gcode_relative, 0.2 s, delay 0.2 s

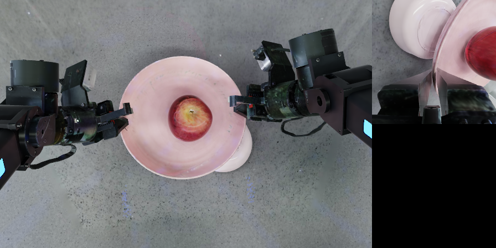R 400 -103 85, 17 52 -83, 1 85 53, 6. L 392 112 92, 18 -54 -82, -3 83 -56, 6. Camera 240 12 719, 22 -2 -98, -10 -100 0

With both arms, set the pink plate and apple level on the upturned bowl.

T1 G91 G1 X-2.8 Y-4.2 Z0.3 A0.2 B0.0 C0.0 S0.9
T2 G91 G1 X-3.2 Y-4.7 Z0.8 A0.0 B0.0 C0.0 S0.0
